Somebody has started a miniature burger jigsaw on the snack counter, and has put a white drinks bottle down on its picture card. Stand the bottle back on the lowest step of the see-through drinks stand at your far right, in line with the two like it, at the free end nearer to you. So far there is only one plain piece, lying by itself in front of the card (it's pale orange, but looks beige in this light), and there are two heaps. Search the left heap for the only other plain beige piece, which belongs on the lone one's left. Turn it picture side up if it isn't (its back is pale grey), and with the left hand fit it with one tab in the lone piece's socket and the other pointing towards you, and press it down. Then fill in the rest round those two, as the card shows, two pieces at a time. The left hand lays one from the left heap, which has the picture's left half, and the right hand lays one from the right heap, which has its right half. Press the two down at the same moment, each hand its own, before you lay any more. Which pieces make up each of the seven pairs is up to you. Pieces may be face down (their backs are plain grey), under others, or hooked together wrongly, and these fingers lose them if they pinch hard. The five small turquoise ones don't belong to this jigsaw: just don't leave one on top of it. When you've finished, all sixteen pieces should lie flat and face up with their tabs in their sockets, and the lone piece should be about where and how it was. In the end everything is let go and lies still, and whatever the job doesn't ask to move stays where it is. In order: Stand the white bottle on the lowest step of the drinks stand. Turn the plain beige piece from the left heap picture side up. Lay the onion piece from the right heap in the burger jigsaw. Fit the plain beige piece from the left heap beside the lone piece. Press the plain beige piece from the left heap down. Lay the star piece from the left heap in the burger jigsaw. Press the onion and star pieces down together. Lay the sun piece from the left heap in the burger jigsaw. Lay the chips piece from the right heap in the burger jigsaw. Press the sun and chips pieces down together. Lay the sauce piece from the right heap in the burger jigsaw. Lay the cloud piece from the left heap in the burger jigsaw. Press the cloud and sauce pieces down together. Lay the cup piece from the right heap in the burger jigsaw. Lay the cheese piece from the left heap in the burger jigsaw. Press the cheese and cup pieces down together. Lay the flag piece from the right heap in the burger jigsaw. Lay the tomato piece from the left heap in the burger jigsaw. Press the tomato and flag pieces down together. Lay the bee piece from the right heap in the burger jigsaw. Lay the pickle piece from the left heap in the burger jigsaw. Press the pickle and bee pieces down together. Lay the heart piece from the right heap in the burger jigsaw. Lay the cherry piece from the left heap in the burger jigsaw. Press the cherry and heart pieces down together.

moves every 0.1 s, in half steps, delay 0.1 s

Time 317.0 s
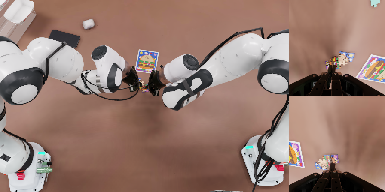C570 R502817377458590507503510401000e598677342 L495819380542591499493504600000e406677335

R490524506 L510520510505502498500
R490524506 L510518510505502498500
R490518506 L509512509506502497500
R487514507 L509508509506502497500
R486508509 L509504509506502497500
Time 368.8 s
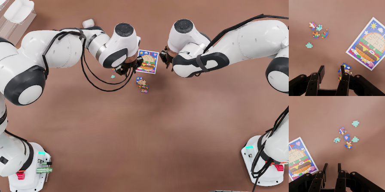C570 R533811401497600503587504450026e606672340 L481812394500600498592500538037e406676334

R563528552499428502500 L476500532501612498500
R551534545498428504500 L472500535498612499500
R535546537498440504500 L474502531496612498500
R524556531498452504500 L476502528495610497500
R511562526498472504500 L482504525495610497500
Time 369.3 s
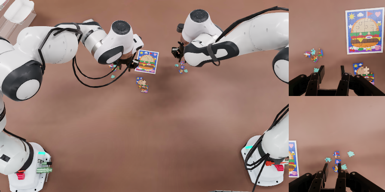C570 R547813411496600501600504491026e613673344 L475813401498600501595502470037e403677337

R498564521498484504500 L485506524495610497500
R489560517498492504500 L488508523495608497500
R484556517498494504500 L491508520496606495500
R483544518500496504500 L494510520496602495500
R484534521 L497510519496598495500
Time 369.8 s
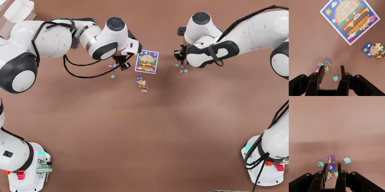C570 R550820412496600500600504499026e613676349 L469815406498600501556502417037e399678342

R484526521 L500512516496592495500
R485522519 L506512514496588495500
R485520519 L507520513497568494500
R489520517 L509526514497550494500
R491518513 L510530512497532494500
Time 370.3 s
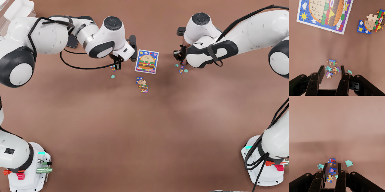C570 R549822413495600500600505500026e613677350 L466818408497600501508501400037e396680346

R494512506 L515532510498520492500
R496504503 L520530509498512492500
L520528509498510490500
R499492497 L520518509500508491500
R502492496 L518508509500508491500
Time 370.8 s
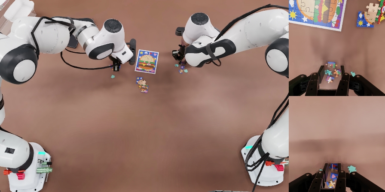C570 R548824415494600500600506501026e612680353 L465824409496600500500500400037e396683349

R503494495 L517500511499508493500
R505494496 L515496510501506494500
R506494497 L515494510501506494500
R506494497 L514496508501506494500
R506494497 L512498507499506493500
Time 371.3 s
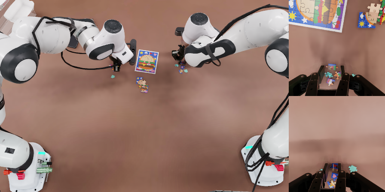C570 R547824415494600500600506501026e612680353 L466825409497600500499500400037e396684350

R505494496 L510500503498504495500
R506496494 L507500499
R504498493 L506500497
R504500493 L506500497
R504500493 L505500496
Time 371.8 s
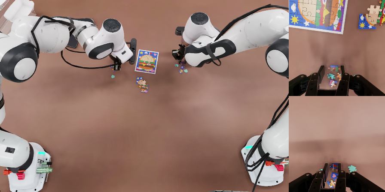C570 R548824415494600500600506501026e612679353 L467825410500600500497500400037e395685351

R502500496 L502500496
hold
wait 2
R500502500 L499500497500502500500
R499504502 L499502497
R499506502 L499504497500504500500
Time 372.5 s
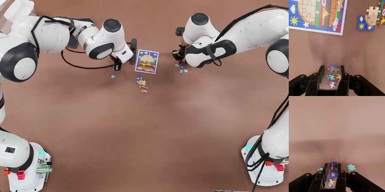C570 R548824414494600500600506501026e612679352 L467825410500600500496500400037e395685351

R497508501 L500506496500506500500
R497510501 L502508496500506500500
R495512502 L501508498500506500500
R495514502 L501508498500506500500
R495516502 L501508498500508500500
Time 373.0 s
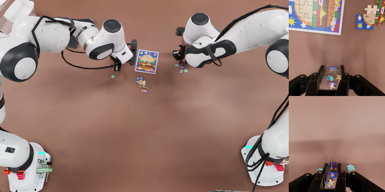C570 R549824414494600500600506501026e612679352 L467826410500600499494499400037e395685351

R494514503 L500506500
R494514503 L502504501
R494514503 L502504501
R494514503 L502504501
R492514502 L502504501
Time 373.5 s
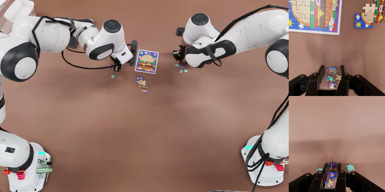C570 R549824414495600500600505501026e612679352 L467827409500600499491499400037e395686351

R492514502 L500504500
R491512504 L500504500
R492508507
R494504508 L500504500
R495502509
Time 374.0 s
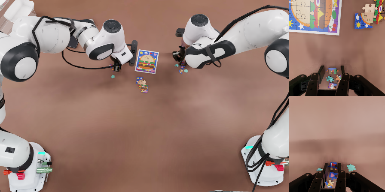C570 R548825414494600500600506501026e612680353 L467827409500600499491499400037e395686351

R496502507
R497502505
R498502504
hold
hold
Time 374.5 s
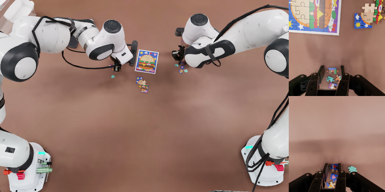C570 R548825415494600500600506501026e612680353 L467827409500600500490500400037e395686351

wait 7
R501502498498500499493 L499502502500498500490
R501502498498500499493 L500502500500498500490
R501502498498500499494 L500502500500498500491
R504496497 L497500496
R505496496 L497500496
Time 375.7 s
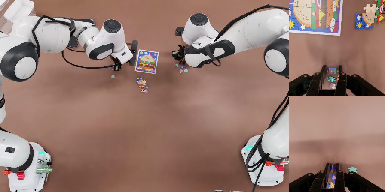C570 R548825415494600500600506501019e611680354 L468826410500600500490500400028e395686351

R505496496 L497500496
R505496496 L497500496
R505496496 L497500496
R505490496 L497494496
R505486496 L497490496
R505480496 L497484496
R502474496 L497478496
R502474496 L497478496
R502474496 L496478495
R499474497 L495480497
R499474497 L494480499
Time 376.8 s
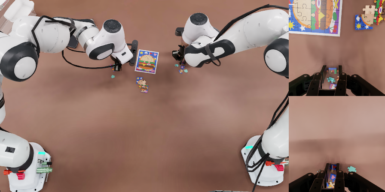C570 R548825415495600500600505501019e612680353 L468826410501600500490500400028e395686352

R499474497 L494480499
R499474497 L494478499
R501476498 L494480499
R502480496 L492480498
R503486495 L494482499
R501492494 L495484497
R502500492 L497488496
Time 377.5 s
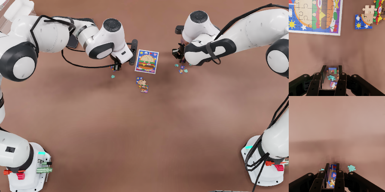C570 R548822416495600500600505501019e612679352 L468825410500600500490500400028e395685351

R503504490 L498494495
R504504493 L499500493
R502502496 L499504493
L499504493
L500502496
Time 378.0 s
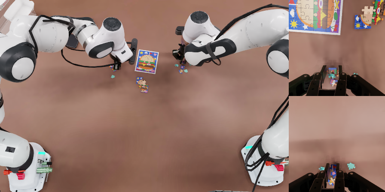C570 R548822414495600499600505500019e612679352 L467823410500600499491499400028e395684350

hold
hold
hold
hold
hold
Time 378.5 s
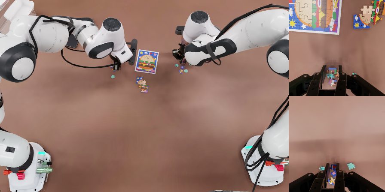C570 R548822414494600499600506501019e612678352 L467824409500600499491499400028e395684350

hold
hold
hold
L501496498500496500500
L500492496500492500500
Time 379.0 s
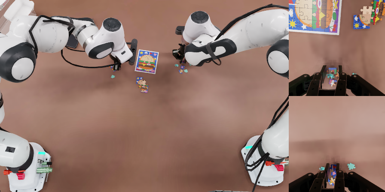C570 R548822414494600500600506501019e612678352 L467823409500600499491499400028e395684350

L500490496502476501500
L498490495502458501500
L498492492502442501500
L496494491501432503500
L495494488501424503500
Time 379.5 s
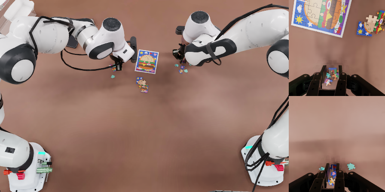C570 R548822415494600500600506501019e612678352 L468822408501600499512499401028e395682348

L494496486501420503500
R478498490 L494496481504414502500
R459496480500504500500 L493496478504410502500
R424494464500506500500 L494496474501404503500
R396494453500510500500 L494494469501402503500
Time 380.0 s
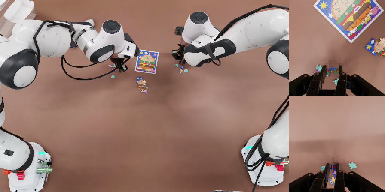C570 R546822413494600500600506501019e611678351 L468821404501600499561499421028e398680344

R369494444500512500500 L494496469501400503500
R354496442500514500500 L495496468501398503500
R349502444500514500500 L494498465502396501500
R349510447499514497500 L493498462502396501500
R361518455497514496500 L492500460501396503500
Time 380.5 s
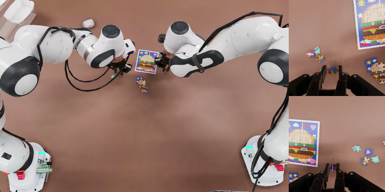C570 R523819400492600501600508497019e602679347 L468821398501600499597499475028e401677338

R369524461497516494500 L492500460501396503500
R392530474498514495500 L493500462501398503500
R411534484498512495500 L495500463501400503500
R444532499498508495500 L496502466501402503500
R470526509498508495500 L495502468501404503500
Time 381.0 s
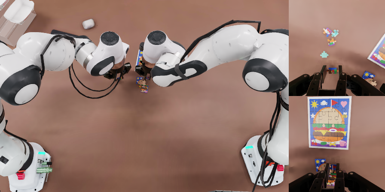C570 R502820390492600500599508492019e592684346 L467821390501600499591500541028e404674332

R486520518501506494500 L495502472502408501500
R495516518501506494500 L495504475502410501500
R495514513501506494500 L495504479502416501500
R494514511501506494500 L497504480501422503500
R493512510501504494500 L497504485501430503500
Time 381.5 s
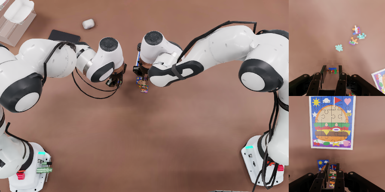C570 R500821391492600500599508490019e590686347 L467821385501600500552500585028e406672328

R493512510 L499504486499434502500
R494508506 L499508486500454500500
R498504504 L497514485502470501500
L498512487502484501500
R504496500 L498510492501492503500
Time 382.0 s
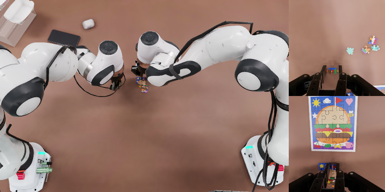C570 R499823392495600500599505489019e588689348 L467822383501600500522500598028e408672325

R504494500 L500506496
R503494499
R504494497
R504496497
R504496497
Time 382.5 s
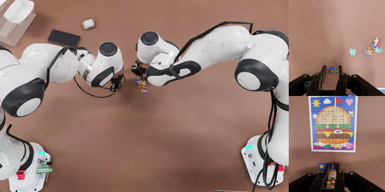C570 R499823392495600500599505489019e588689348 L467823382501600500520500598028e408672325

R504496497
R504496497
R504496497 L498504504
R504496497 L498504504
R504496497 L498504504
R504498497 L499504502
